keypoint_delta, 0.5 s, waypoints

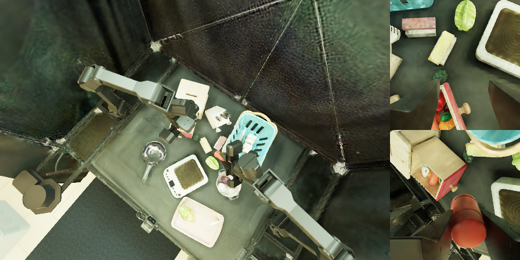R 110 764 98, -54 68 51, 10 64 -76, 21. L -34 771 205, 37 88 -30, -61 -1 -79, 41. Camera 971, 0 96 26, 100 0 0

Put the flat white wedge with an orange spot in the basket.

R532507593612582452582546450 L542540570404524558404532546
